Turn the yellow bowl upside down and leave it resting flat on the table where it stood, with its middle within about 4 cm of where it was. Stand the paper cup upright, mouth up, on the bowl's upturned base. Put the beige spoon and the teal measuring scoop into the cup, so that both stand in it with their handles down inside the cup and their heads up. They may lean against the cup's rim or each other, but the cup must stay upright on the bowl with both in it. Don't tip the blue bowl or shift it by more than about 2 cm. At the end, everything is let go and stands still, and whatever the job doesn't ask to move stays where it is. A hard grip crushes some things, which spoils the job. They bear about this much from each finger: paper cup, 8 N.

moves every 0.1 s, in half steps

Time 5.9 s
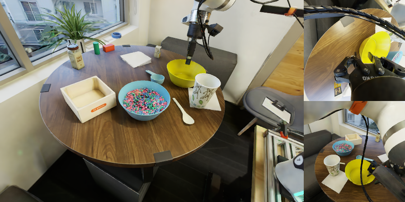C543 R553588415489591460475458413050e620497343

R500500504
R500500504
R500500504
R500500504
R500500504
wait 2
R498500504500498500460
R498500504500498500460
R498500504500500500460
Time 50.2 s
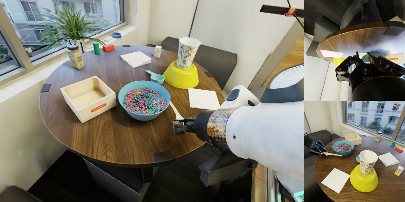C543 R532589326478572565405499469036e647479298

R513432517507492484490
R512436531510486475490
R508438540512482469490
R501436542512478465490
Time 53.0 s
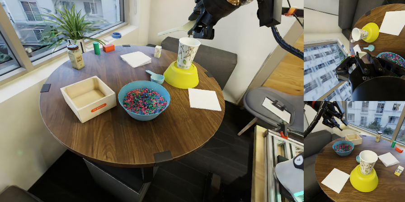C543 R533532368488564576505577436036e658479300

R509462552505480460490
R511464549505480460490
R511464549506480462490
R511466547504480462490
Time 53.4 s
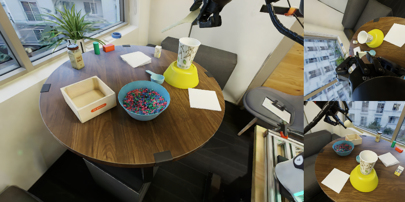C543 R535527375490564576527576440036e659479301

R511466547503480460490
R511466547503480460490
R509466548503480460490
R509472542501480460490
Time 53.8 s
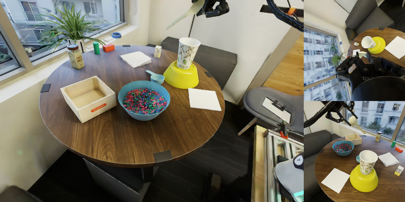C543 R537522382492564577547570447036e659479302

R506476538501480460490
R506486532502480462490
R504492526500480462490
R504496524500478462490
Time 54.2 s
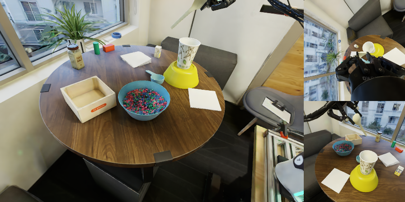C543 R539520386493564577563563454036e659479302

R503496522500478462490
R503496522498478462490
R503496520498478462490
R503496520498478462490
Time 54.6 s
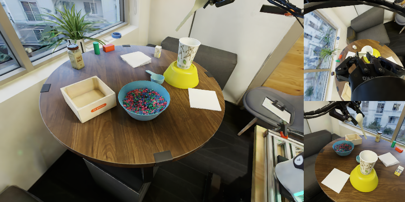C543 R541519389494564577580549465036e659479303

R503498518498478462490
R503498518498478462490
R505498518498480462490
R505496518498480462490
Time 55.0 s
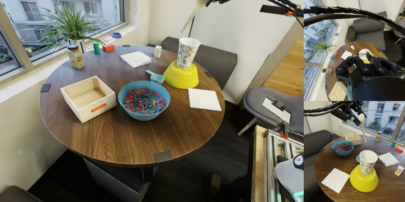C543 R543519392495565576591534477036e660479304

R505496518498480462490
R503496518498478462490
R503496520498478462490
R505496520498480464490
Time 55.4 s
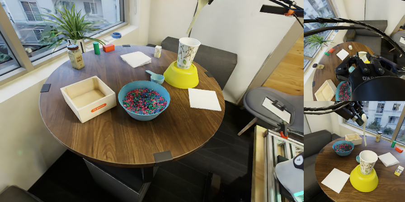C543 R545518395496565576598518490036e660479304

R505496520498480464490
R503496516498484470490
R501496512498488474490
R499496508499494482490
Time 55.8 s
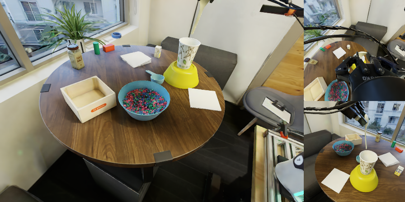C543 R546518397497565575600506500036e660479305

R496496504499498488490
R494496504498502492490
R494496504498504494490
R496496504498504494490
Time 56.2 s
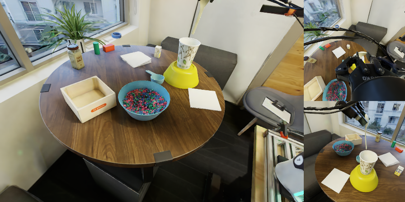C543 R546518397497566575600503501036e660479305

R496498504498504494490
R492500504498504496490
R490502503
R492504502
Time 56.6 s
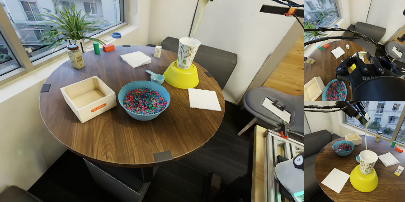C543 R546518397499566575600502500036e658479306

R494502502
hold
hold
R504498500
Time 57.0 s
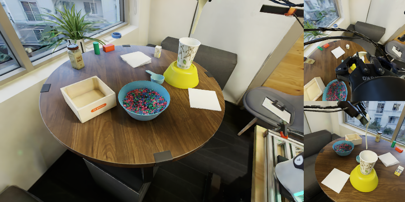C543 R545518397500566575600501499036e657479306

R504500498
R504500498
R504500498
R504500498
R504500498
R504500498
R504500498
R504520498
R504540498
R504578498
R504608500
R500628502
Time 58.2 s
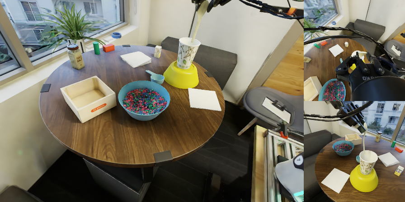C543 R546528396501568573600499499036e657479306

R498636506504498504490
R497628508506498504490
R495616510506498506490
R493588510506498506490
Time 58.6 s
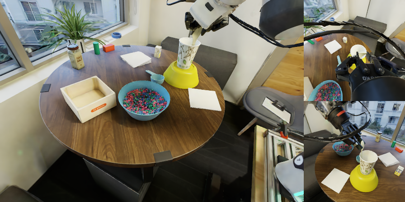C543 R547546396502568573600498499036e655479307

R493562510506498506490
R493536510504498506490
R491518509504498506490
R491510511504498508490
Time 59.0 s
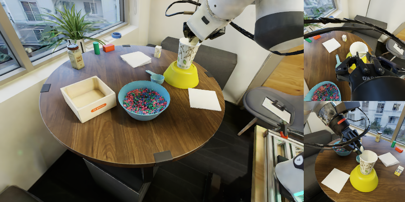C543 R547551396502568573600498499036e654479307

R491508511504498508490
R491508511504498506490
R493508508504498506490
R494508506504498504490
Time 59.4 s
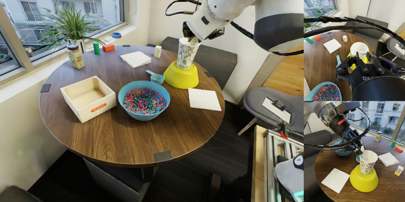C543 R546551397500567574600500499036e654479307

R496508504
R496504502
hold
hold
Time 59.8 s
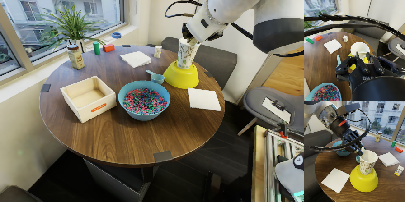C543 R546552397499566575600501500036e654479308

hold
hold
R498498500500500500517
R500498500500500500517
R500498500500500500517
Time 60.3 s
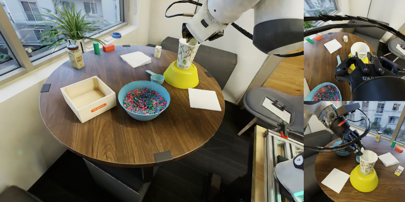C543 R546552397499566575600501500047e654479307

R500498500500500500510
hold
hold
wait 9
R500486498
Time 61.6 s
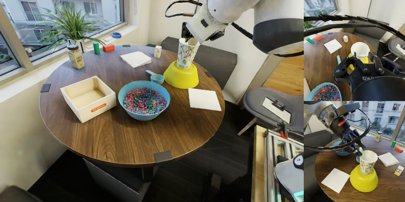C543 R546552397499566575600501500053e654479307

R500474496
R497454486
R497438478498498498500
R485458455490494493500
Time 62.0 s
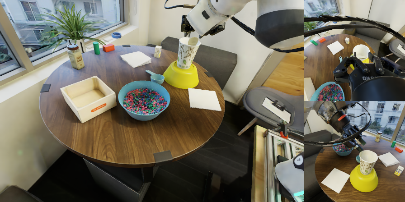C543 R543546396497565576600503501053e654479307

R472486434483488489500
R449542421477480487500
R431588418473474486500
R412628439471466486500
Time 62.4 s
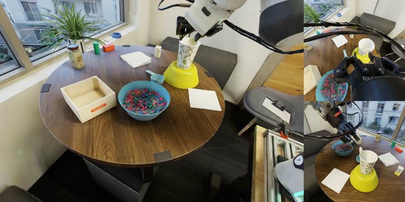C543 R536549386492572569599500511053e652479307

R397652460469460488500
R399656488471456490500
R404650506473454492500
R423616513480462493500
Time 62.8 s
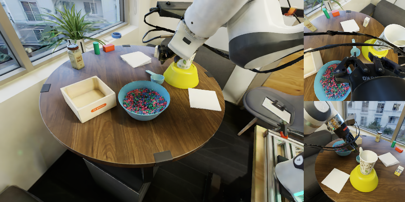C543 R522571383481581556594500533053e640480312

R437584516486468495500
R459544511492480497500
R474520504496488498500
R486506501496494498500
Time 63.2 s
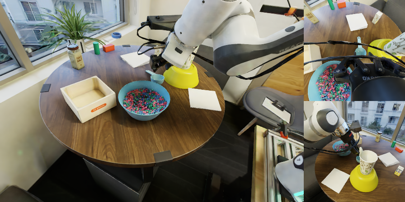C543 R516579385477583551591500542053e633482315

R492502499
R494502498
R496504498
R496506498
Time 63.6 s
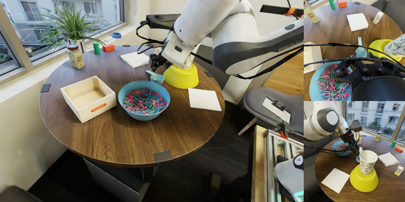C543 R516579385476584550590500543053e633482315

R496506498
R496506498
R496504498
hold
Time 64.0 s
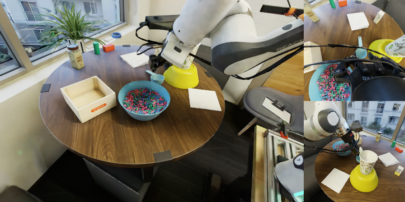C543 R515580385477584549590500543053e632482316

hold
hold
hold
hold
R500512504500500500525
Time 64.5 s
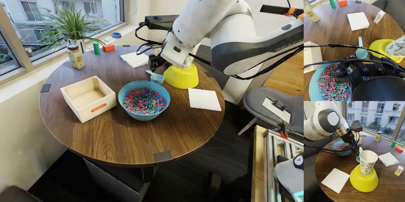C543 R515580385477584549590500543054e632482316

R501524508500498500525
R499550518500498500522
R498572526502498500513
R502580528
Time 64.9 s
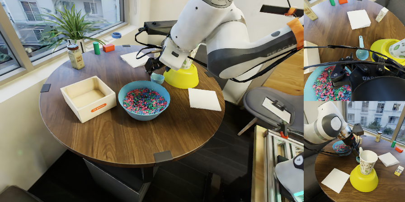C543 R514586387476584548590500544078e629484317

R504580526
R505560516
R505542510
R504520504
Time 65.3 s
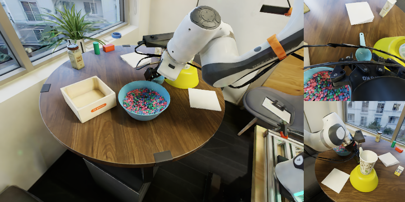C543 R514596389477585548589499545078e623486320

R504506504
R504498504
R506498504
R506498504
R506498504
